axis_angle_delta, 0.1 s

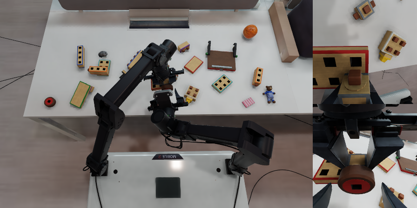R 308 -2 151, 97 -4 -23, 2 -96 26, 71. L 356 -1 146, 2 -26 -96, 2 -96 26, 31. Camera -42 57 907, 36 -1 -93, -1 -100 1

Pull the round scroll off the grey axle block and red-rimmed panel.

right position: 0.5 0.1 0.1; rotation: 0.57 -0.57 0.59 0.4; gripper: 7.0
left position: 0.0 0.0 0.0; rotation: 0.62 0.75 -0.25 0.1; gripper: 0.0
